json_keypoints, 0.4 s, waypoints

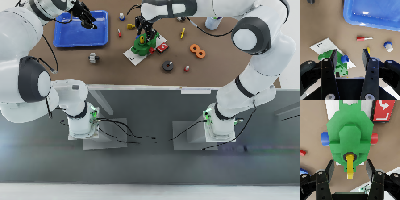R 381 50 112, -18 19 -96, -74 -68 0, 65. L 405 306 191, 10 -41 -91, 97 23 1, 48. Camera -281 14 1001, 31 -1 -95, 1 -100 1
{"right": {"points": [402.9, 26.4, 227.3, 412.5, 78.4, 111.4, 349.8, 20.7, 111.6]}, "left": {"points": [392.5, 355.4, 299.9, 438.1, 314.0, 191.4, 371.9, 298.1, 191.0]}}

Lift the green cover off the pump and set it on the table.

{"right": {"points": [396.1, 32.6, 199.9, 406.8, 84.8, 84.2, 343.5, 26.9, 84.0]}, "left": {"points": [392.7, 355.5, 299.9, 438.0, 313.9, 191.4, 372.1, 298.2, 191.1]}}
